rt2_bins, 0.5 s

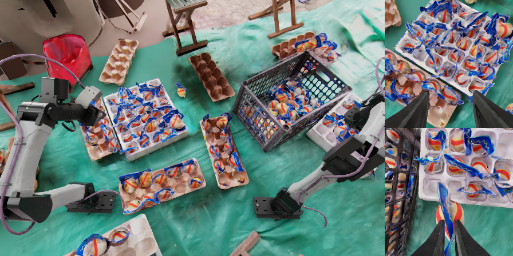R 312 -689 216, 23 -21 -95, -69 -73 -1, 10. L 284 341 292, 52 -30 -80, -50 -87 0, 46. Camera -132 -14 966, 47 -1 -88, 3 -100 2

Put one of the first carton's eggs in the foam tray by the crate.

0 131 117 107 131 131 120 243 128 128 128 128 128 128 121
